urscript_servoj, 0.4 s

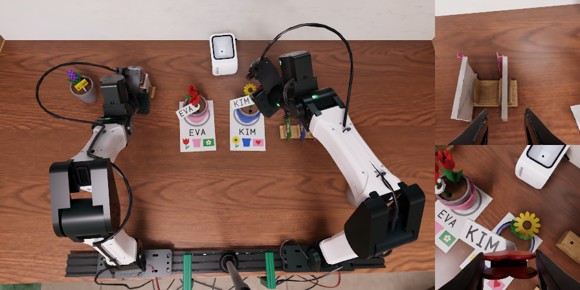R joints 16 98 82 -35 -13 -20, 426 -86 215, 51 39 -77, 65 -76 5, 40. L joints 4 105 59 7 10 8, 493 255 113, 76 -11 -64, -15 -99 -1, 29. Camera 32 51 926, 33 -3 -94, -2 -100 3
servoj([0.2879, 1.7060, 1.4226, -0.6148, -0.2282, -0.3479]) # right
rq_move(144) # right
servoj([0.0658, 1.8396, 1.0304, 0.1159, 0.1709, 0.1335]) # left
rq_move(175) # left

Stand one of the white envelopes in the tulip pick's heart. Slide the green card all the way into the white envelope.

servoj([0.2839, 1.7310, 1.4180, -0.6027, -0.2174, -0.3393]) # right
rq_move(255) # right
servoj([0.0681, 1.8687, 1.0286, 0.1397, 0.1721, 0.1238]) # left
rq_move(176) # left
